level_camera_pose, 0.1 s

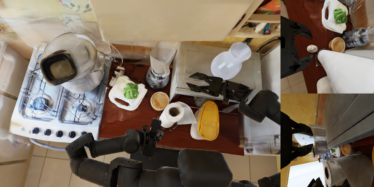R 254 872 344, -78 46 43, -48 0 -88, 37. L 80 1132 122, 15 88 45, 94 1 -33, 71. Camera 1244, 0 96 30, 100 0 0
R564718336422546543452500412037 L520783280515588545594501467071

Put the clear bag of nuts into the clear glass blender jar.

R564718336422546543452500412036 L522784276517588544594499465068
